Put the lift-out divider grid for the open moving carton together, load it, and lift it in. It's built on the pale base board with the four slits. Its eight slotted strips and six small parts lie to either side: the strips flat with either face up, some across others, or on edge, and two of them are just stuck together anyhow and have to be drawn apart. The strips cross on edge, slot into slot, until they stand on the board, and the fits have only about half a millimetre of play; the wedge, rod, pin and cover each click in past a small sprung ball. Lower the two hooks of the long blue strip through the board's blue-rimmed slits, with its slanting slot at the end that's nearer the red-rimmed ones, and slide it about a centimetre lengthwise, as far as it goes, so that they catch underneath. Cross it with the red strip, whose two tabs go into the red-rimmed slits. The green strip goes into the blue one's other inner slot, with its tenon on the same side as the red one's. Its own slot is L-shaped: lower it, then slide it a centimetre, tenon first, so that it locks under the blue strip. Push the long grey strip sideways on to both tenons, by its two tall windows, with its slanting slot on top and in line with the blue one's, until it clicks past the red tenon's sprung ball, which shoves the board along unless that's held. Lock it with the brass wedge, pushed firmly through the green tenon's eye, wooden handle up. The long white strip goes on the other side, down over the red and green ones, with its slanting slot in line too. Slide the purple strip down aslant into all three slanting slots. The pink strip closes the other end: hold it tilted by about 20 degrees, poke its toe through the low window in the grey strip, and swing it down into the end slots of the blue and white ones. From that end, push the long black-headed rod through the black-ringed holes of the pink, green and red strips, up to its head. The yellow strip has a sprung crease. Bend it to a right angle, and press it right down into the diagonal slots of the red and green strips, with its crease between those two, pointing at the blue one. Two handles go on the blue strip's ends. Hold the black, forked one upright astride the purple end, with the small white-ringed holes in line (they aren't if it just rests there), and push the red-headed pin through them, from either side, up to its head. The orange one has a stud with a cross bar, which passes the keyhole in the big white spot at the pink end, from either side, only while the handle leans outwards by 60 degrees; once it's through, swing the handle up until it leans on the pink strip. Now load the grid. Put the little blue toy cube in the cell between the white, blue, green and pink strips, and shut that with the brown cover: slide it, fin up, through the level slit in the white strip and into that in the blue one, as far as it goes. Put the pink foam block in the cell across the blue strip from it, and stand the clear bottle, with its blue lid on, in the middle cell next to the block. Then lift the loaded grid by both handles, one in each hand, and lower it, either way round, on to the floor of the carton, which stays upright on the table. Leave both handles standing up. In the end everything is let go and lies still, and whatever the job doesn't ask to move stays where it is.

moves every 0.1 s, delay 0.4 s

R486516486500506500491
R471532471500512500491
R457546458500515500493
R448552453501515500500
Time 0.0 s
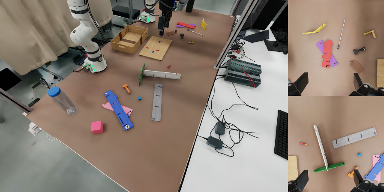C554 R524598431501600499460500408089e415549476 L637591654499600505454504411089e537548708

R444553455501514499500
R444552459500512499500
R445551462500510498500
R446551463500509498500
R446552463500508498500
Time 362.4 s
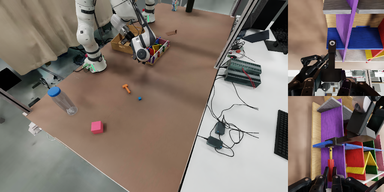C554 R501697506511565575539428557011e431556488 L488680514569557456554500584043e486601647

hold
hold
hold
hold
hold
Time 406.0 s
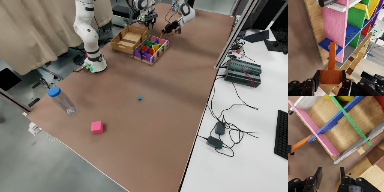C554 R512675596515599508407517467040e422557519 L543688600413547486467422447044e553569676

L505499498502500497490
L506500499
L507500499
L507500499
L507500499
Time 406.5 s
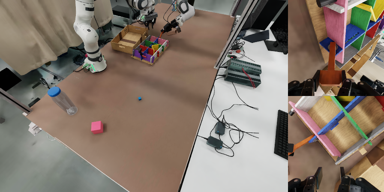C554 R512675596515599508407517467040e422557519 L541687599416554492461431439044e548567676

L506500499
L506500499
L506500499
L505500499
L504500499
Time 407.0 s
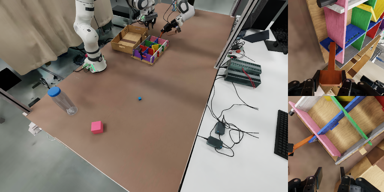C554 R512675596515599508407517467040e422557519 L541686599417555492460432439044e548566676

L503500500
hold
hold
hold
hold
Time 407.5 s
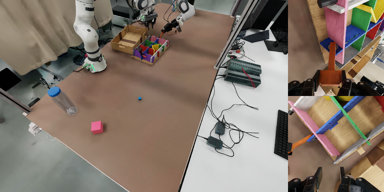C554 R512675596515599508407517467040e422557519 L542686599418556492460432439044e547566676

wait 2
L497498498506500497490
L493495496511499493490
L491492492516500490490
L489491491519500487490
L489492489520500486490
L489493488520500485490
L489494488520500486490
L489495487521500486490
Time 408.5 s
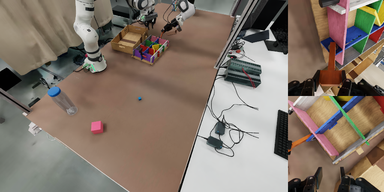C554 R512675596515599508407517467040e422557519 L542685597421561498456442431044e545566675

L489496487521500487490
L489497486521500488490
L489498486522501489490
L489499485522501489490
L489500485522501489490
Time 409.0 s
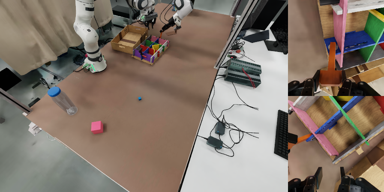C554 R512675596515599508407517467040e422557519 L539682593434574516448471419044e539565671

L489501484523501488490
L489502484523501488490
L489503484523501488490
L491503488517501493490
L494502492510501497490
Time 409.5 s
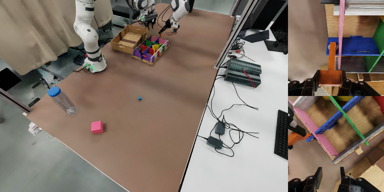C554 R512675596515599508407517467040e422557519 L536681588448577535447503415044e535572663

L496501495505501500490
L497501497503501502490
L496501498
L496501499
L495500499
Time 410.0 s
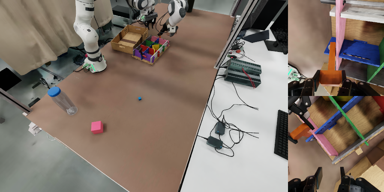C554 R512675596515599508407517467040e422557519 L534682584457574551449527418044e533584653

L495500499
L495500500
L495500500
L496500500
L496500500
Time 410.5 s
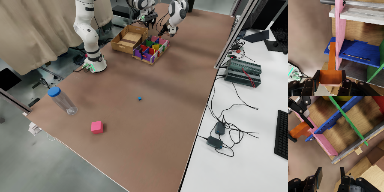C554 R512675596515599508407517467040e422557519 L534682584457573553449529419044e533586652

L496500500
L497500500
R487493478501500500506 L497500500499500501520
R473487455501500501506 L497500500499500501520
R463483430502500502500 L505488490499500501520
R455479414502500503500 L514475482499500500513
R453477406502500503500 L516477482
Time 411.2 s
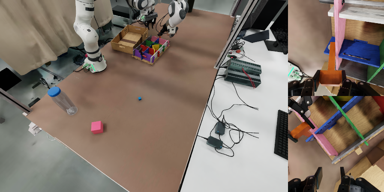C554 R512675596515599508407517467040e422557518 L533682584457573554448529419044e533587651

R453478404502500503500 L515487486
R455480404503500502500 L512499492
R457482405503500502500 L509506496
R462484405503500502500 L508507498
R466485406503500503500 L508506498
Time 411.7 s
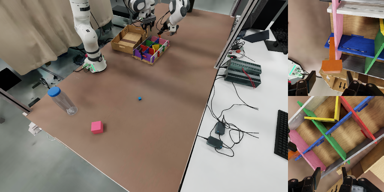C554 R504671569511599509406514467046e410549505 L534674580457573553447527420064e533589651

R473487408503500503500 L507503498
R479489409503500504500 L505501499
R482493411503500504500 L502499499
R485496413502500504500
R484501414502500504500
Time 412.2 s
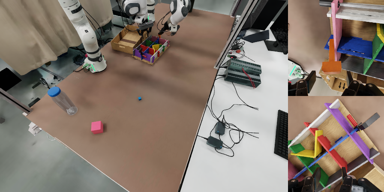C554 R497667537510599511406513468046e395543490 L536676579457573553447527420064e534591650

R483504414501499504500
R479507413501499504500
R476509414501498504500
R471511415501498504500
R469512417501498504500
